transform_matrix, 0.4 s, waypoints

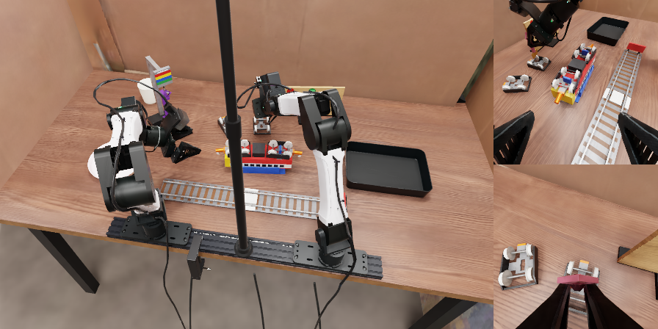R 505 15 109, 68 32 -66, 43 -90 0, 13. L 217 184 194, 46 -76 -46, -86 -51 -1, 85. Camera -472 -96 919, 65 11 -75, 17 -99 0
right matrix: 0.590 0.430 0.683 0.505 0.285 -0.903 0.322 0.015 0.755 0.004 -0.655 0.109; gripper: 0.013
left matrix: 0.230 -0.860 0.456 0.217 -0.397 -0.511 -0.763 0.184 0.889 -0.006 -0.459 0.194; gripper: 0.085

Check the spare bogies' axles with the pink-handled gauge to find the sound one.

right matrix: 0.580 0.338 0.741 0.507 0.211 -0.941 0.264 -0.054 0.787 0.003 -0.618 0.139; gripper: 0.000
left matrix: 0.229 -0.860 0.456 0.217 -0.397 -0.511 -0.763 0.184 0.889 -0.007 -0.458 0.194
